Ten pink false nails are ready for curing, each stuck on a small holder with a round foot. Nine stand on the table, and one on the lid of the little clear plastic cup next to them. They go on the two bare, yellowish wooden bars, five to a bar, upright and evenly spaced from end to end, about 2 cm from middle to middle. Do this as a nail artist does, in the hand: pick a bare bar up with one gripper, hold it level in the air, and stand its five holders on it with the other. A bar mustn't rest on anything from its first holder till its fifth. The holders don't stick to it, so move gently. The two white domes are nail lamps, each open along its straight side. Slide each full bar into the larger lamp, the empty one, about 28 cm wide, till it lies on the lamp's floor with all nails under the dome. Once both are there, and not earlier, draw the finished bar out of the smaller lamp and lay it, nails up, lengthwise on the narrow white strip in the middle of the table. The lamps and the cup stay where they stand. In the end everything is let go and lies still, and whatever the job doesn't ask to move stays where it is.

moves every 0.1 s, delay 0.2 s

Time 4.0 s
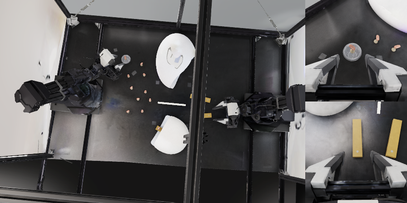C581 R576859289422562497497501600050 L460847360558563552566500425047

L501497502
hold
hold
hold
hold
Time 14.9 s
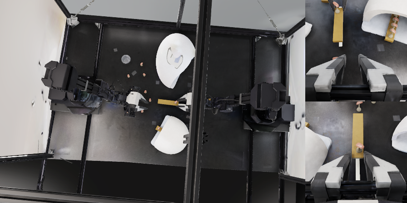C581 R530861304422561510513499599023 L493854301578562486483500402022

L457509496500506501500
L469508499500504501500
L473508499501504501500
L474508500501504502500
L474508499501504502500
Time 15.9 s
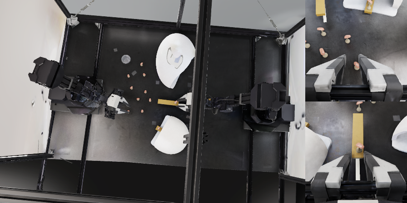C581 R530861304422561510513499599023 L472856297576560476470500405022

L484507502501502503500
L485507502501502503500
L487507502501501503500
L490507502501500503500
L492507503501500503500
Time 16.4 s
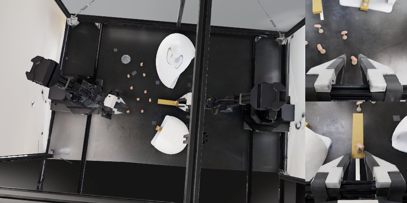C581 R530861304422561510513499599023 L468856297576560474467500406022

L493507503501500503500
L493507504501500503500
L493507505501499503500
L495506505501498502500
L497504502
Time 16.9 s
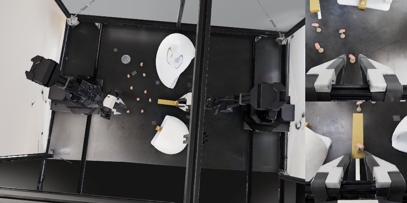C581 R530861304422561510513499599023 L467856296575560473466500406022

L498502500
L499501499
hold
hold
hold
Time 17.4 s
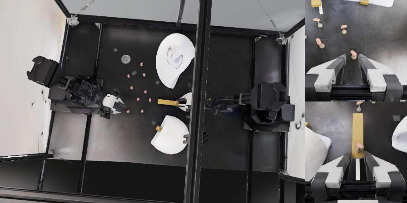C581 R530861304422561510513499599023 L466858297574562474467500405022

hold
L503503498
L507506496500501501500
L509509495
L513507494
L513506495
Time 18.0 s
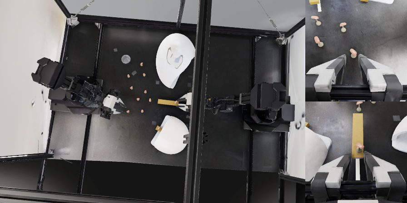C581 R530861304422561510513499599023 L466860297573563474466501406022

L513505496
L510501497
L507499498
L505498499
L505498499
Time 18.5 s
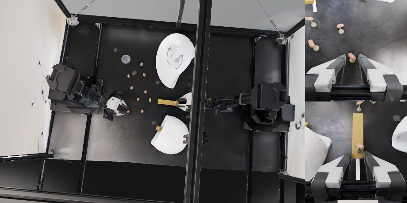C581 R530861304422561510513499599023 L469863295573564474466501406022

L505497499499499499477
L504498499499499499477
L503498499499499499487
L502498499499500499487
L501499499499500500487
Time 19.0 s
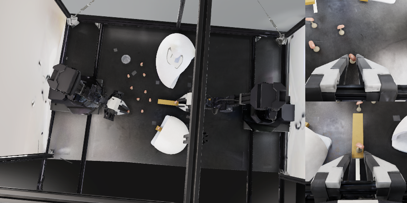C581 R530861304422561510513499599023 L470863295573563474466500406013

L503487500
L505475501
L518476505500496500490
L530484508501493500490
L536489509501492500490
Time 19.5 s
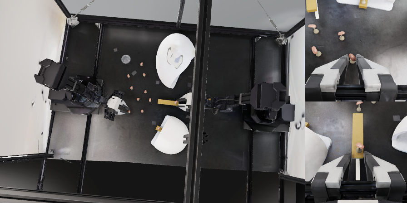C581 R530861304422561510513499599023 L472858295573562473466499406013

L539493509500492500490
L542497509500493500490
L543498510500493500490
L543499510500494500490
L544498509500495500490
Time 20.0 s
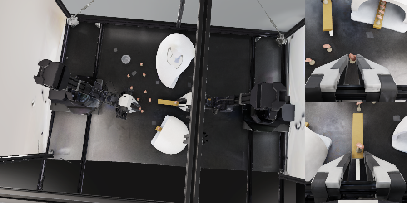C581 R530861304422561510513499599023 L487854298576563481477499403013

L544498509500495500490
L544497509501495500490
L544497510501495499490
L541497509500496499490
L529498508
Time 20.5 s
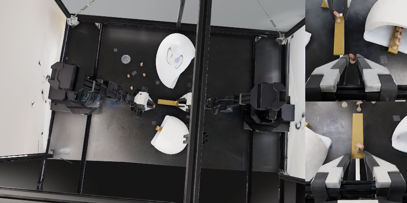C581 R530861304422561510513499599023 L505853302576563487484499401013

L524497507
L523497506500498499490
L522496506
L519496505
L516497505501498500490
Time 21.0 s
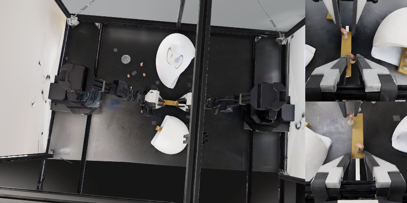C581 R530861304422561510513499599023 L517854304577563490487499401013

L514496505
L513496504
L512495504
L512496504
L511496505
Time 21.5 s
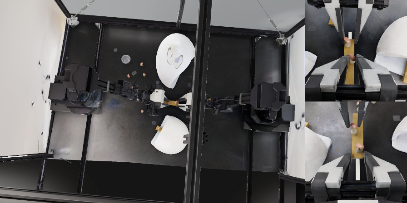C581 R530861304422561510513499599023 L522854305576564491489499401013

L508495504
L506495503
L505494502
L504495503
L504495502
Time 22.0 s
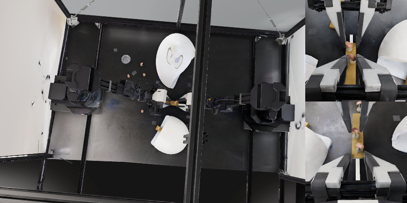C581 R530861304422561510513499599023 L524854305576564491489500401013

L503495503
L503496502
L502496501
L502497501
L500498500
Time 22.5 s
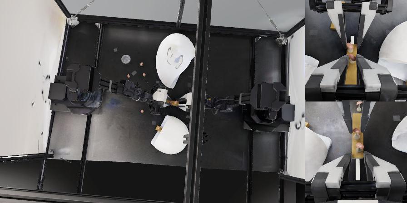C581 R530861304422561510513499599023 L525853306577564492489500401013

L500498500
L500498500
hold
L502501500
L504503499
L504504499
L502507499
L501508499
L501508499
L500507499
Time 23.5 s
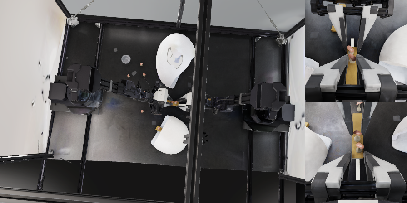C581 R530861304422561510513499599023 L526853306578562492490499401013

L500506499
L499505499500500501514
L499505499500500501512
L499506499501501501509
L500504499
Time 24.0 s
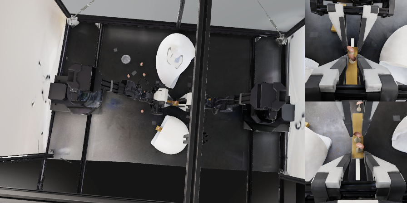C581 R530861304422561510513499599023 L527854306578562492490499400018

L500502499
hold
L489494501
L479486502
L466488507500498500500
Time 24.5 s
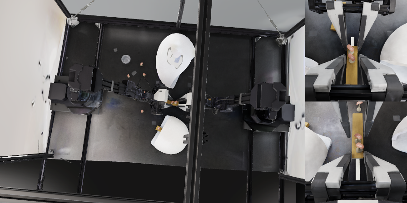C581 R530861304422561510513499599023 L526855306577563492490500401023

L460494512499497500500
L461500513499496500500
L461502515499496500500
L459505516499495500500
L457506518500495500500
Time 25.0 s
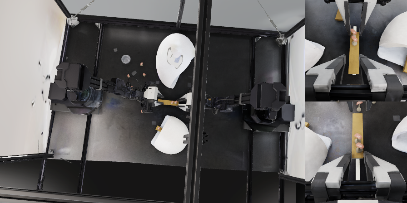C581 R530861304422561510513499599023 L514851309578562493491500400023

L469505513500496500500
L468506513500496500500
L463507513500495501500
L457507516500494501500
L468507512500496501500
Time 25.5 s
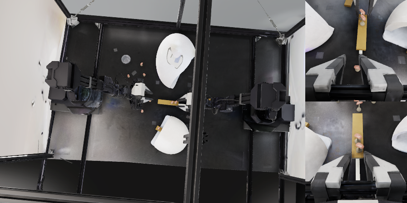C581 R530861304422561510513499599023 L499853314579562497497500400023

L467508513500495501500
L462509514499494501500
L459509515499493501500
L467509512499494502500
L470508510499494502500
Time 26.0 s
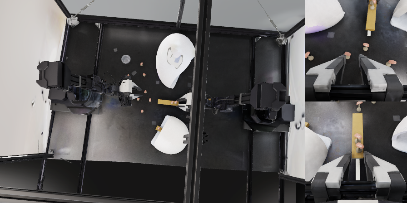C581 R530861304422561510513499599023 L486854319579561503504500400023

L472508509499494502500
L473508509500494502500
L477508508500495502500
L480508506500496502500
L482507505499497502500
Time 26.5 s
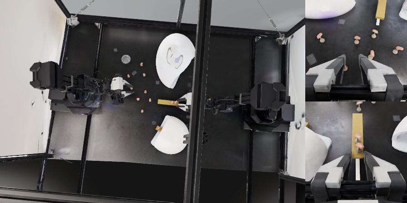C581 R530861304422561510513499599022 L476855323579560509511500401023

L483507504500498503500
L483507504499497503500
L484508504499497503500
L483509504499497503500
L486508503499498503500
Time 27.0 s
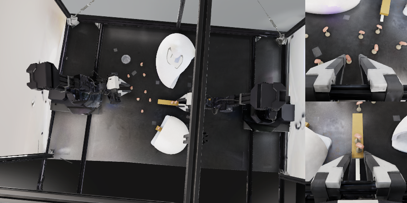C581 R530861304422561510512499599022 L472856325579560511514500401023

L489507501499498502500
L491506500
L492507499499499503500
L491507498500501504500
L492507498500501503500
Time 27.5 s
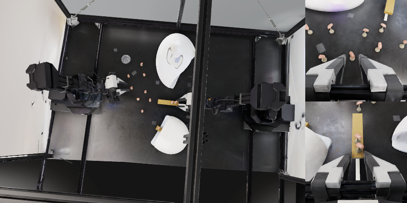C581 R530861304422561510512499599022 L470856326579559514518499402023

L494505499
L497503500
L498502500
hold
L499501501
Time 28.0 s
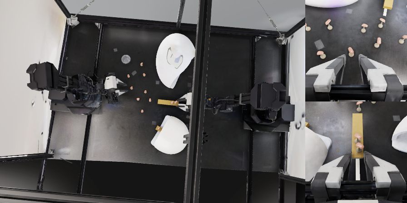C581 R530861304422561510512499599022 L468857326578561513516500401023

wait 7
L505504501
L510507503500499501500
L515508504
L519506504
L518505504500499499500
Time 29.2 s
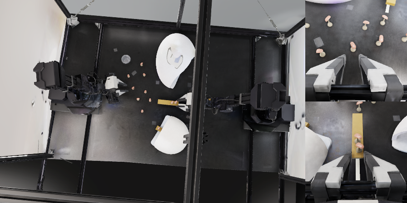C581 R530861304422561510512499599022 L469860326577563513517500401023

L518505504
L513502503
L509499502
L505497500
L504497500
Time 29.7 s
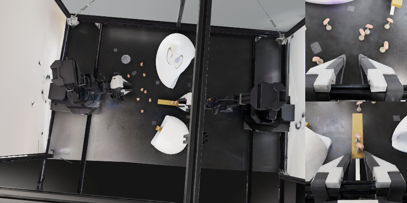C581 R530861304422561510512499599022 L473863327576564514518500402023

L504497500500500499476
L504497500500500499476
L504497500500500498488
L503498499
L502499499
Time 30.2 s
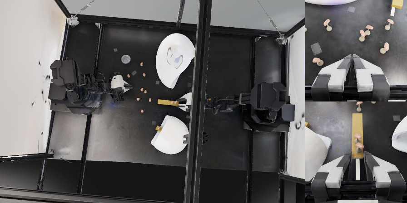C581 R530861304422561510512499599022 L474863328576563514518500402000

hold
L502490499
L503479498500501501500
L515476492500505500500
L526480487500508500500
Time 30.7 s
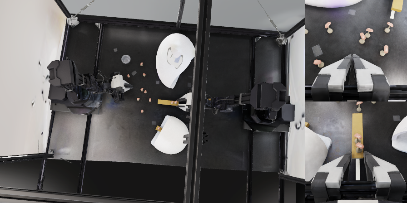C581 R530861304422561510512499599022 L475861328577563514519499402000

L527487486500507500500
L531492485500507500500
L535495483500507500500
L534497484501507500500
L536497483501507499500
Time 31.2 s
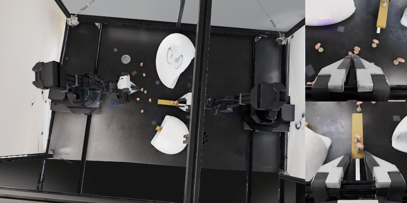C581 R530861304422561510512499599022 L485854323577563507510499401000

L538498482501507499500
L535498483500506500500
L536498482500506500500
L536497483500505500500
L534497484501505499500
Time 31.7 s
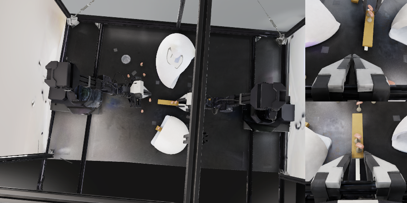C581 R530861304422561510512499599022 L500854316578563500501499400000

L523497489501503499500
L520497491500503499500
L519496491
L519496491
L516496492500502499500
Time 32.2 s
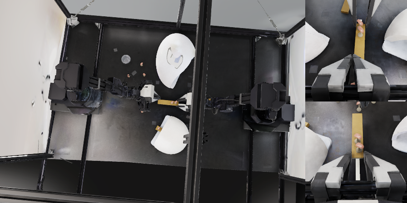C581 R530861304422561510512499599022 L511854311577563496496499400000

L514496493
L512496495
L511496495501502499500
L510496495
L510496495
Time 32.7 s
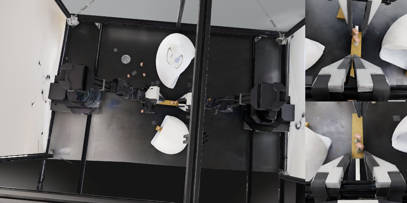C581 R530861304422561510512499599022 L517854309577564495494499400000

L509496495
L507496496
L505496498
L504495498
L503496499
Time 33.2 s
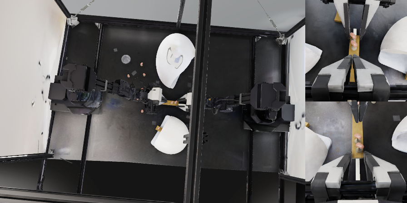C581 R530861304422561510512499599022 L519854307577564495494499400000

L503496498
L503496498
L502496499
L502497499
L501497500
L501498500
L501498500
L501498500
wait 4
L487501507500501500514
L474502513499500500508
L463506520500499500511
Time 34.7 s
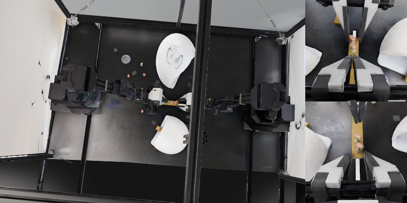C581 R530861304422561510512499599022 L520853307578563494492500400001

L459509525500498501505
L458509524
L469508518
L468509517500497502510
L464510518499497502510
